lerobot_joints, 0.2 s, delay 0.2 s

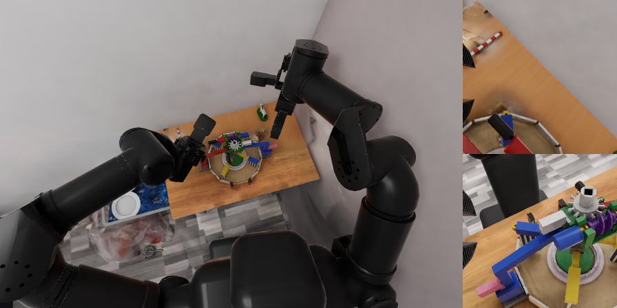R joints 40 -177 -19 -71 -95 39 95, 438 -133 219, -49 26 -83, 75 -36 -56, 24. L joints -145 43 -125 -119 143 51 43, 454 145 197, 53 -5 -85, -57 -76 -31, 29. Camera 163 52 908, 31 -4 -95, -15 -99 -1
{"right_j1.pos": 39.7, "right_j2.pos": -176.9, "right_j3.pos": -18.6, "right_j4.pos": -70.8, "right_j5.pos": -94.6, "right_j6.pos": 38.8, "right_j7.pos": 94.8, "right_grip.pos": 26, "left_j1.pos": -145.3, "left_j2.pos": 43.3, "left_j3.pos": -125.4, "left_j4.pos": -118.9, "left_j5.pos": 142.8, "left_j6.pos": 50.5, "left_j7.pos": 42.8, "left_grip.pos": 31}

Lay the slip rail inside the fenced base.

{"right_j1.pos": 39.7, "right_j2.pos": -176.9, "right_j3.pos": -18.6, "right_j4.pos": -70.8, "right_j5.pos": -94.6, "right_j6.pos": 38.8, "right_j7.pos": 94.8, "right_grip.pos": 25, "left_j1.pos": -143.9, "left_j2.pos": 48.7, "left_j3.pos": -128.0, "left_j4.pos": -124.1, "left_j5.pos": 143.8, "left_j6.pos": 42.0, "left_j7.pos": 48.8, "left_grip.pos": 32}
